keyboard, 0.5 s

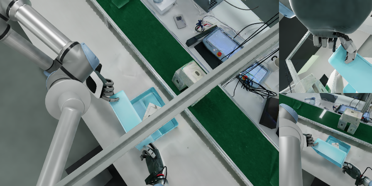R 27 1323 33, -54 -34 77, -16 94 31, 62, tips 32 75 197, 38 153 203, 32 113 125, 3 132 142, -23 143 118. L -135 1177 307, 74 52 -43, 37 -84 -40, 64, tips -24 74 200, -28 152 205, -19 114 124, -3 124 104, 16 127 84. Camera 1516, 0 96 27, 100 0 0

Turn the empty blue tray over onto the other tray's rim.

R> d21 r1 w12 i4 l7 x19 L> d3 f1 w1 i4 l7 x22 thumb 0 1 0
